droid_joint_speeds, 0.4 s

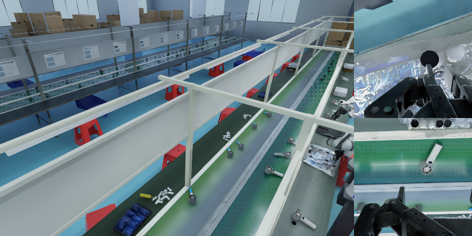R joints -4 -62 -7 -161 -2 125 -8, 345 -273 393, 45 1 -89, 2 100 2, 88. L joints -40 3 -18 -162 6 165 -45, 189 -88 44, 1 2 -100, 34 94 2, 22. Camera 415 2119 1449, 54 -68 -49, -78 -62 0

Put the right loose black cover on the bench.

[0.00, 0.00, 0.00, 0.00, 0.00, 0.00, 0.00, 0.00, -0.01, 0.03, 0.03, 0.01, -0.09, 0.03, -0.44, 0.48]
